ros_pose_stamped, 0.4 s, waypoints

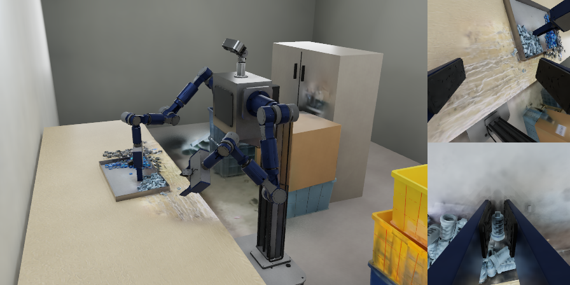R 546 -140 20, 0 0 -100, -23 -97 0, 13. L 432 242 137, 33 -64 -69, -27 -77 59, 86. Base. Head 0 54. Camera 862 1641 857, -35 -87 -34, -93 38 0
right_pose: {position: {x: 0.5461, y: -0.1403, z: 0.0198}, orientation: {x: 0.993, y: -0.114, z: -0.001, w: 0.000}}
right_gripper: {position: 0.0134}
left_pose: {position: {x: 0.4323, y: 0.2425, z: 0.1374}, orientation: {x: 0.917, y: -0.070, z: 0.204, w: 0.335}}
left_gripper: {position: 0.0860}
base: {forward: 0.0000, left: 0.0000, turn_left: 0.000}
head: {pan: 0.000, tilt: 0.940}

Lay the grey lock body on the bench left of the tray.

right_pose: {position: {x: 0.5386, y: -0.1333, z: 0.0742}, orientation: {x: 0.993, y: -0.115, z: 0.001, w: 0.002}}
right_gripper: {position: 0.0000}
left_pose: {position: {x: 0.4171, y: 0.1771, z: 0.1314}, orientation: {x: 0.915, y: -0.049, z: 0.137, w: 0.376}}
left_gripper: {position: 0.0324}
head: {pan: 0.000, tilt: 0.939}
